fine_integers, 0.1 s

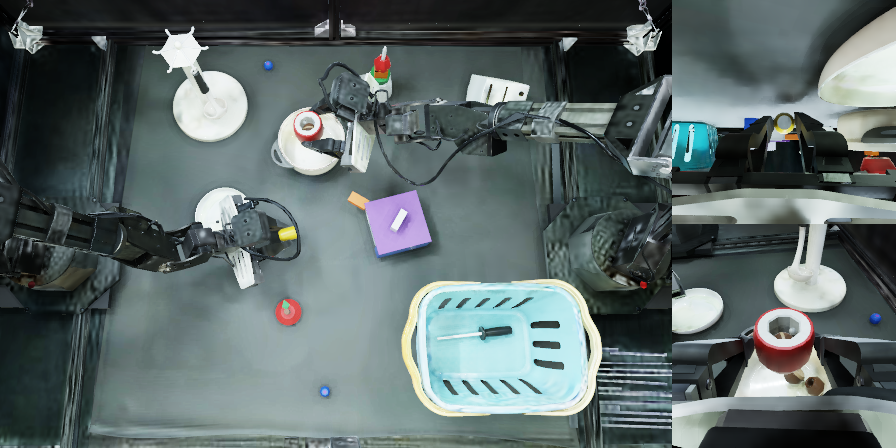R 201 38 101, 15 87 -47, 99 -17 0, 49. L 33 89 28, 23 -78 -58, 96 28 1, 21. Camera -120 0 850, 21 0 -98, 0 -100 0
20082,3824,10105,-17121,-14387,-10324,4888,3305,8907,2805,13708,18196,-7005,2084

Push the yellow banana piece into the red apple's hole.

20082,3829,10114,-17118,-14363,-10320,712,3399,8744,5830,13389,18772,-7324,0
